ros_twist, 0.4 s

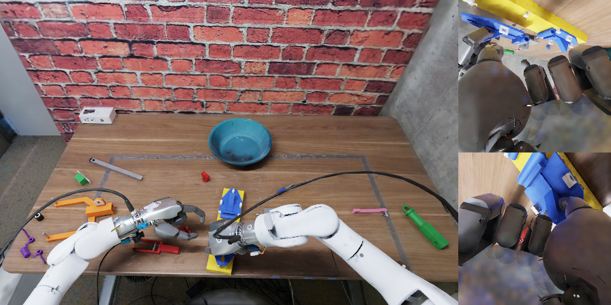R 379 29 72, 27 -1 -96, -19 -98 -4, 15, tips -16 -144 244, -15 -167 245, -3 -137 150, 18 -140 143, 34 -151 127. L 420 109 115, -17 -76 -62, 92 -35 17, 35, tips -47 144 238, -46 186 238, -19 146 142, 0 150 131, 19 159 122. Camera 41 8 890, 66 1 -75, 2 -100 0

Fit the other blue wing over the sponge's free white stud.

right_twist: {linear: {x: -0.009, y: 0.014, z: -0.016}, angular: {x: 0.00, y: 0.00, z: 0.00}}
right_gripper: {position: 0.000}
right_thumb: {thumb_x: 0.000, thumb_y: 0.000, thumb_z: 0.000}
right_index: {index_x: 0.000, index_y: 0.000, index_z: 0.000}
right_middle: {middle_x: 0.000, middle_y: 0.000, middle_z: 0.000}
right_ring: {ring_x: 0.000, ring_y: 0.000, ring_z: 0.000}
right_little: {little_x: 0.000, little_y: 0.000, little_z: 0.000}
left_twist: {linear: {x: 0.000, y: 0.000, z: 0.000}, angular: {x: 0.00, y: 0.00, z: 0.00}}
left_gripper: {position: 0.037}
left_thumb: {thumb_x: 0.000, thumb_y: 0.000, thumb_z: 0.000}
left_index: {index_x: 0.000, index_y: 0.000, index_z: 0.000}
left_middle: {middle_x: 0.000, middle_y: 0.000, middle_z: 0.000}
left_ring: {ring_x: 0.000, ring_y: 0.000, ring_z: 0.000}
left_little: {little_x: 0.000, little_y: 0.000, little_z: 0.000}
